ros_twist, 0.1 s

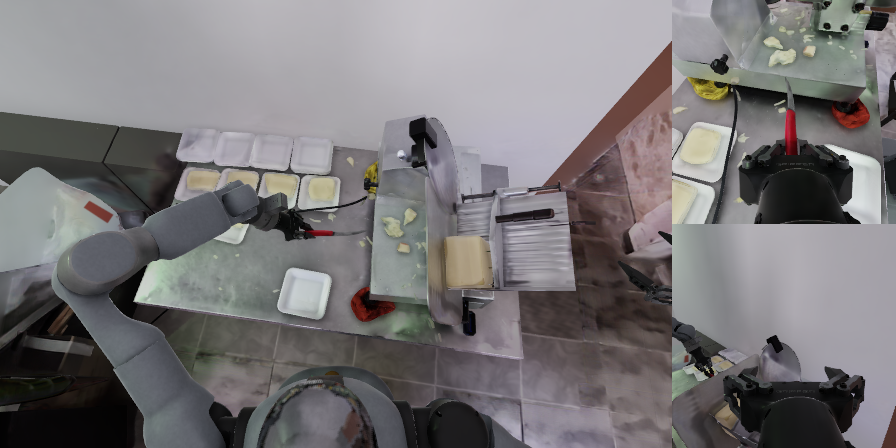R 293 -577 597, 84 48 -26, 50 -87 3, 102. L 508 36 187, 5 -58 -82, -100 -8 0, 18. Camera 69 -23 1247, 41 -1 -91, -3 -100 0

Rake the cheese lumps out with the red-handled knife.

right_twist: {linear: {x: 0.000, y: 0.000, z: 0.000}, angular: {x: 0.00, y: 0.00, z: 0.00}}
right_gripper: {position: 0.102}
left_twist: {linear: {x: 0.039, y: 0.145, z: -0.257}, angular: {x: -0.51, y: -0.05, z: 0.03}}
left_gripper: {position: 0.000}
